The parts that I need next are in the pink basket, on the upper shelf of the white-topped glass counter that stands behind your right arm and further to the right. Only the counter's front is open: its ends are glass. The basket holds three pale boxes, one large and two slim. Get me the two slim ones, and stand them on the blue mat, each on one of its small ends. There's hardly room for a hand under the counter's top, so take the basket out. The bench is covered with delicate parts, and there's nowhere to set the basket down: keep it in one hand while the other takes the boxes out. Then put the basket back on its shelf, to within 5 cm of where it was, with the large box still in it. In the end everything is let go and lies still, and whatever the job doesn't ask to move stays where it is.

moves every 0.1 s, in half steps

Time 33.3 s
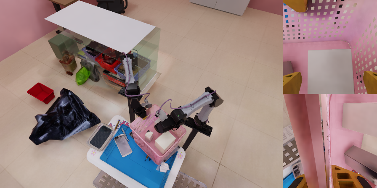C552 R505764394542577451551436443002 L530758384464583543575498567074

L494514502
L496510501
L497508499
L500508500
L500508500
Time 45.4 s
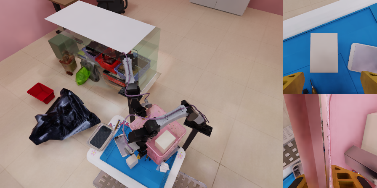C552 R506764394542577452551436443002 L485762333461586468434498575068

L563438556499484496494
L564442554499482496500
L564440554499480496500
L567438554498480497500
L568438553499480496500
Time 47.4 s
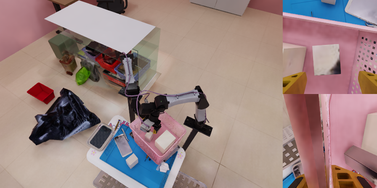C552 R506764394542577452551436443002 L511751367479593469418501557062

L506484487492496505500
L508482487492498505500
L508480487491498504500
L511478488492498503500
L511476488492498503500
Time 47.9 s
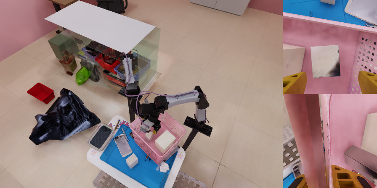C552 R506764394542577452551436443002 L510752366478592469418500557062

L511476488492498503500
L511476488492498503500
L511476488492498503500
L511476488492498503500
L509478489492498503500
L509484492494498502500
L506492494
L504500495
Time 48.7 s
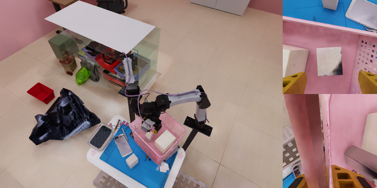C552 R506764394542577452551436443002 L511749365476591466418500557062

L505500497
L503500498
L503500498
L503500498
L503500498
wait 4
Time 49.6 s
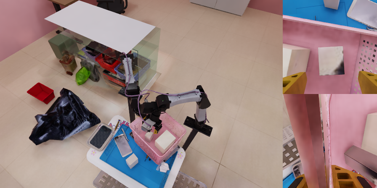C552 R506764394542577452551436443002 L512749365477591465417501556062

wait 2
L497514495
L495530492501496502500
L492548488
L491560489
L490556488501496502500
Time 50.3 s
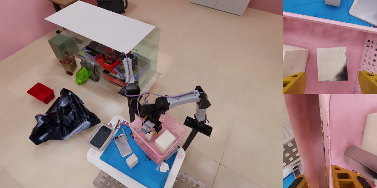C552 R506764394542577452551436443002 L512754365478591465417502556062

L488540489
L487536492
L490538492
L493542493
L493542493
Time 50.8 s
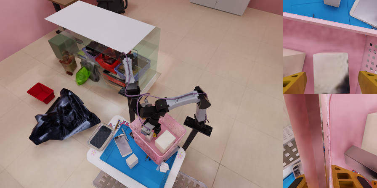C552 R506764394542577452551436443002 L510758363477590464417500555062

L493542493
L494544494
L496544493
L497542495
L497536495
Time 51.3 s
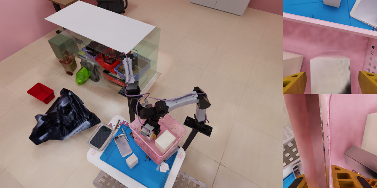C552 R506764394542577452551436443002 L510761363476590464416499555062

L498532497
L499530498
L499530498
L501530497501500494500
L502526499
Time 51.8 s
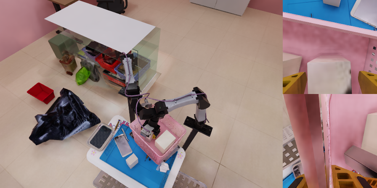C552 R506764394542577452551436443002 L510762362476590464416500555062

L502520499
L500518500
L502518499
L502516499
L502516499
L502516499
L502516499
L502516499
L502516499
L502516499
L502514499
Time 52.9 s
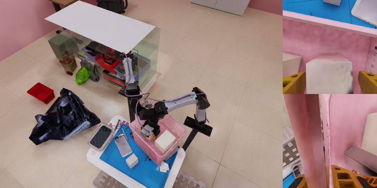C552 R506764394542577452551436443002 L510764362477590464416500554062

L500510500
L500506500
hold
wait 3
L500500500500500500495
L500500500500500500495
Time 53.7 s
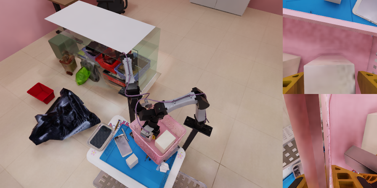C552 R506764394542577452551436443002 L510765362478591464416501554059

L500500500500500500490
L500500500500500500490
L500500500500500500490
L500500500500500500490
L500500500500500500490
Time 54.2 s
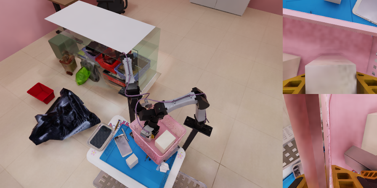C552 R506764394542577452551436443002 L510765362478591464416501554042

L500500500500500500490
L500500500502500499490
L500500500502500499495
L500500500500500500495
L500492500500500500495
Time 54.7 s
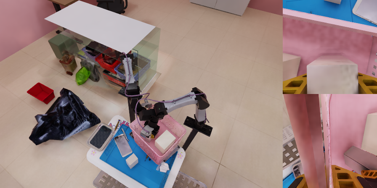C552 R505764394542577452551436443002 L510765362478591464416501554040

L500484500502500499505
L500462500
L500442500
L498418501
L501408502
L507406503
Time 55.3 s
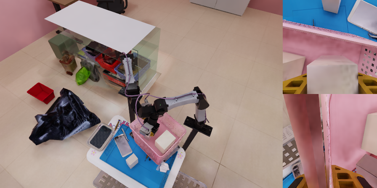C552 R506764394542576451551436443002 L508753362476590464416499554040

L511408502
L514416496501502494500
L516420487503502493500
L516430470502504492500
L515438457503504493500
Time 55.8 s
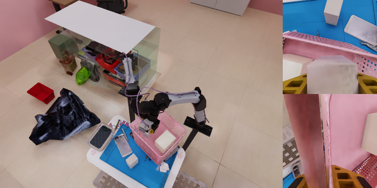C552 R506764394542576451551436443002 L507737359475589463416499554040

L513456443503508493500
L511468437503510493500
L506484433504512495500
L501494432502512496500
L499506433502512499500
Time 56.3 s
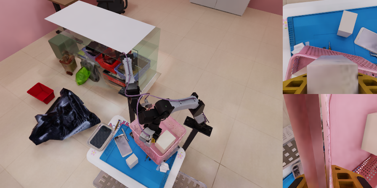C552 R506764394542576451551436443002 L508732342477590463416501554040

L495512434501514502500
L488518434501514504500
L481524431500512507500
L477536432500512507500
L476542434502512506500
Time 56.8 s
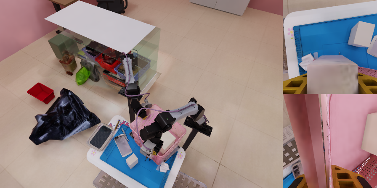C552 R506764394542576451551436443002 L509739326478591464418502556040

L475546437500512507500
L474546438498512508500
L474548443498512508500
L471550442498512511500
L471554445498510511500
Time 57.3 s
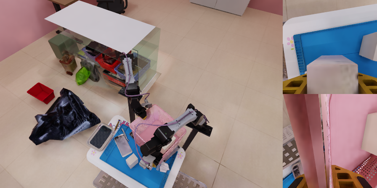C552 R506764394542576451551436443002 L509751313478591466419502559040

L473558448498510511500
L470562455496510512500
L472562461496510512500
L472538473496508512500
L470532479494508513500
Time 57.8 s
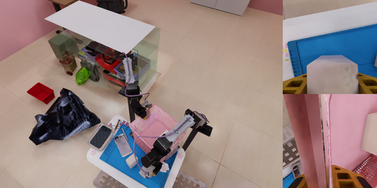C552 R506764394542576451551436443002 L509766306477592467421502561040

L471526485494506513500
L476530489496506512500
L479516490498506511500
L479510490496504512500
L480508492497504509500
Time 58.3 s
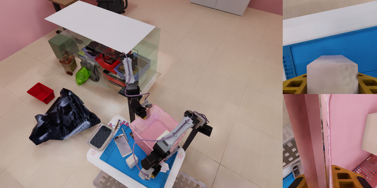C552 R506764394542576451551436443002 L508773305475591466422502562040

L482512495498504508500
L482508495498504508500
L483510497498504508500
L484510498498504508500
L484510498500504507500
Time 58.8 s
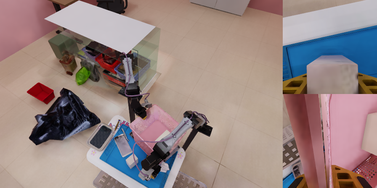C552 R506764394542577452551436443002 L508776305475591466422502563040

L483506497500502507500
L483500497498502508500
L484498498500502507500
L487496499500502507500
L486494497500502507500
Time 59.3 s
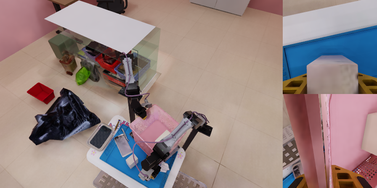C552 R506764394542577452551436443002 L507778305474590466422502563040

L484494498500502507500
L486494500500502507500
L487494499500502507500
L487494499500502507500
L487494499500502507500
L487494499500502507500
L487494499500502507500
L488494500500502507500
L488492500502502506500
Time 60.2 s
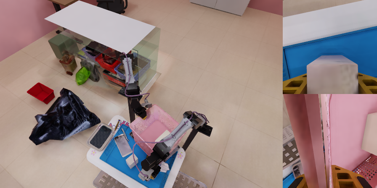C552 R506764394542577452551436443002 L507778305474590466422501563040

L487492499502502506500
L487490499500502507500
L487490499500502507500
L487490499500502507500
L487490499500502507500
L487490499500502507500
L487490499499502506500
L490490499
L493492497
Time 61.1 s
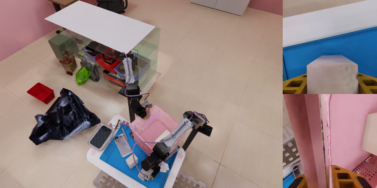C552 R506764394542577452551436443002 L506778305472590466422500563040

L494492499
L494492499
L494492499
L494496499
L494500499
L494506499
L496514501
L498520501
L499520503
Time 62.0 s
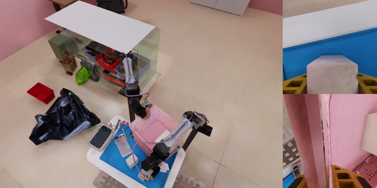C552 R506764394542577452551436443002 L506779304472589466422500563040

L497514502
L496512501
L496512501501500502536
L496512501501502502536
L498510501502500499522
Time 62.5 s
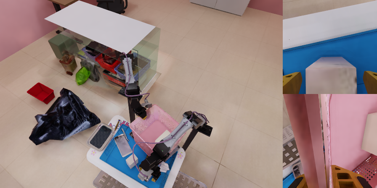C552 R506764394542577452551436443002 L506779304471589465422499563075

L502512503
L502512503
L502512503
L501512504
L501504504
L502494506
L504464507
L505434508
L503422508
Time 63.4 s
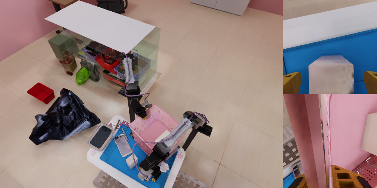C552 R506764394542577452551436443002 L506776304471589465422500563075

R500496500 L505410508499500503500
R500492500 L512404511497500502500
R500488500 L515394512
R499452498 L518362502489500509500
R501416497 L522338493483500514500
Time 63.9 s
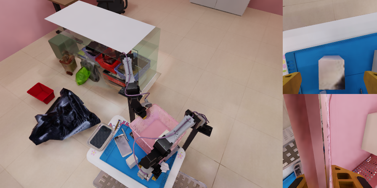C552 R505761394542577453551437442002 L506762304470588464423499563075

R493386493496504501498 L538334482479500516500
R485378495496508501498 L550336470477500515500
R461414502498518501498 L556362465480502513500
R440454506504528502498 L553386465483502511500
R415492508509540503498 L553408468485504510500
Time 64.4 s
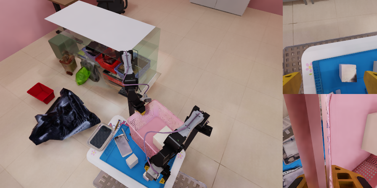C552 R501742390540574445547433443002 L514739294463580453421500561075

R405506505511546502498 L553416468485506510500
R400504501507550503498 L555420466485506510500
R400498501499550503498 L554416462482506512500
R403496506499550503498 L543420467483506514500
R404502511499550503498 L531424475483508514500
